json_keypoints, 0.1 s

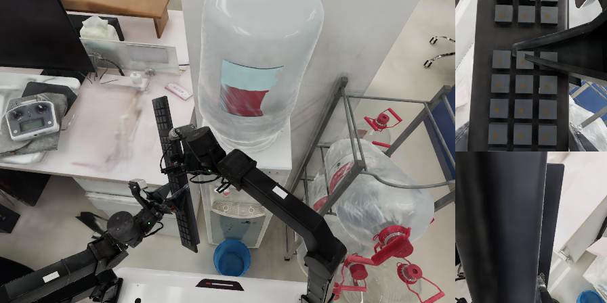R 307 122 268, 36 69 -63, 61 -68 -40, 28. L 254 115 221, 85 -53 -2, -39 -66 65, 82. Camera -81 -44 932, 55 3 -84, 8 -100 1
{"right": {"points": [263.9, 39.5, 343.6, 292.1, 138.6, 277.6, 321.4, 105.6, 258.2]}, "left": {"points": [151.5, 178.4, 223.0, 233.6, 82.0, 253.7, 273.4, 148.6, 188.1]}}

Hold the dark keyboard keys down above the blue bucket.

{"right": {"points": [263.5, 39.4, 344.1, 300.2, 128.7, 272.2, 312.3, 115.0, 264.1]}, "left": {"points": [145.6, 183.6, 223.0, 226.3, 84.6, 254.5, 268.6, 155.8, 185.5]}}
